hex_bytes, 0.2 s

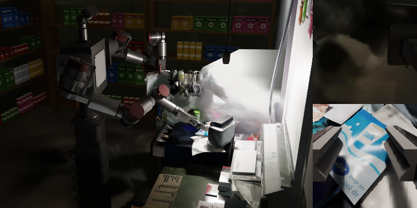R 263 781 1763, 80 57 19, 23 0 -97, 41. L 44 705 2240, 2 100 -3, -11 -2 -99, 82. Camera 832, 0 34 94, 100 0 0

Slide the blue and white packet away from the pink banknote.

8128338B67F67FC80C7EB80080080080080080001D
